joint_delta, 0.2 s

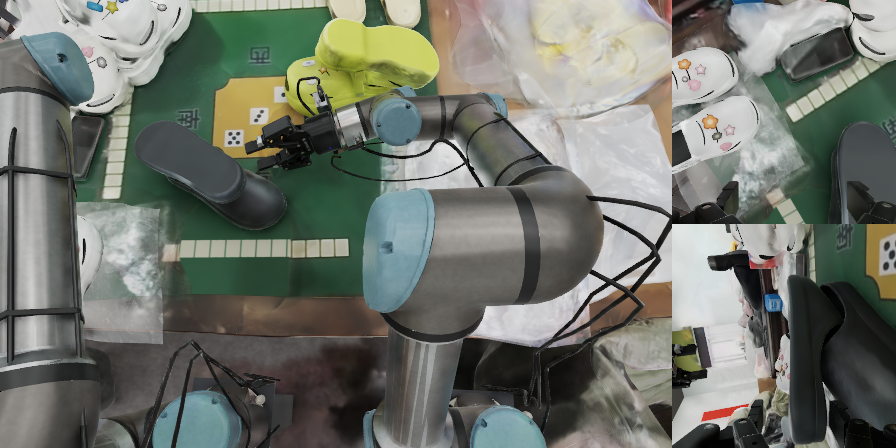R joints 95 -59 99 -80 -16 -224, 492 202 150, -29 94 -18, -7 -21 -98, 57. L joints 108 -90 94 -93 -90 136, 421 508 295, -1 0 -100, 88 -47 -1, 88. Camera 74 6 975, 33 4 -94, 5 -100 -2

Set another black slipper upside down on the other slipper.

R487455508562490472530 L500500500500500500499
